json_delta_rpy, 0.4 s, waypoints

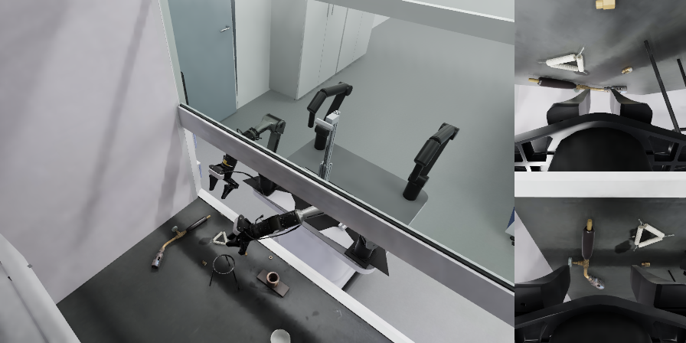R 337 -282 153, 58 2 -81, -4 100 0, 70. L 442 -96 80, 53 -63 -57, 78 63 3, 26. Camera 889 480 1155, -53 -50 -69, -69 73 0

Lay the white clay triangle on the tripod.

{"right": {"rotation": {"roll": 0.1, "pitch": 0.0, "yaw": 0.0}, "grip": 0.82}, "left": {"position": {"x": -2.1, "y": -43.9, "z": -6.9}, "rotation": {"roll": -1.4, "pitch": 0.3, "yaw": -7.0}, "grip": 0.29}}
